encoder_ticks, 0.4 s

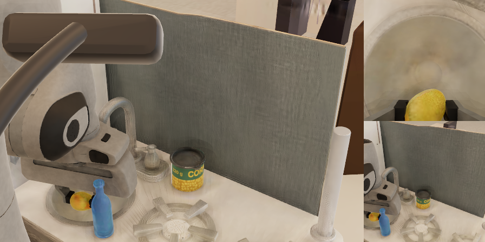R joints 25 50 4 -153 8 203 45, 274 145 11, 0 0 -100, 34 -94 0, 36. Camera -170 -389 590, 69 49 -53, 58 -81 0
2333,2617,2094,310,2141,4358,2564,36

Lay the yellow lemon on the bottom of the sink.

2332,2680,2090,357,2139,4373,2562,31
